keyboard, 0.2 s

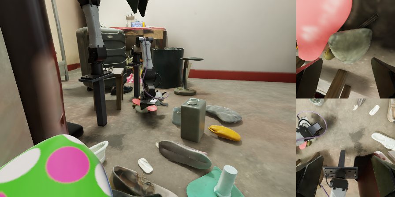R -36 -119 758, 45 88 -14, -31 1 -95, 87. L -36 428 1072, 0 93 37, -4 37 -93, 86. Camera 490, 0 34 94, 100 0 0

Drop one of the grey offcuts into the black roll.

L> f6 w2
